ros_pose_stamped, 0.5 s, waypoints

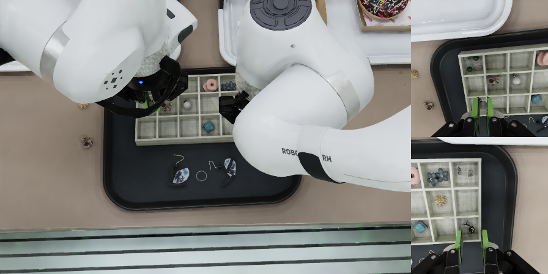R 340 -88 47, 0 0 -100, -2 -100 0, 29. L 377 91 67, -1 0 -100, -2 -100 0, 11. Camera -3 3 866, 37 0 -93, -2 -100 -1
right_pose: {position: {x: 0.3400, y: -0.0881, z: 0.0471}, orientation: {x: 1.000, y: -0.010, z: -0.002, w: 0.001}}
right_gripper: {position: 0.0291}
left_pose: {position: {x: 0.3766, y: 0.0911, z: 0.0671}, orientation: {x: 1.000, y: -0.011, z: -0.003, w: 0.001}}
left_gripper: {position: 0.0106}

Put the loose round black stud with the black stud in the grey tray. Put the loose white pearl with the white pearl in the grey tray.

right_pose: {position: {x: 0.3253, y: -0.1424, z: 0.0642}, orientation: {x: 1.000, y: -0.009, z: -0.001, w: 0.002}}
right_gripper: {position: 0.0364}
left_pose: {position: {x: 0.3825, y: 0.0291, z: 0.0582}, orientation: {x: 0.993, y: -0.122, z: -0.001, w: 0.003}}
left_gripper: {position: 0.0000}
